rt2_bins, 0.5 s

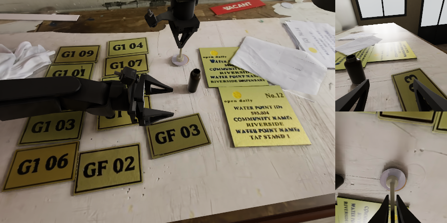R 657 -24 76, 0 0 -100, 97 25 1, 11. L 431 17 72, 0 -100 -10, -100 0 -7, 68. Base. Camera 219 25 386, 50 -1 -86, -1 -100 1

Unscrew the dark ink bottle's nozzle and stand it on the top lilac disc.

0 124 132 143 130 133 128 141 128 128 128 128 128 128 78 128 128 128
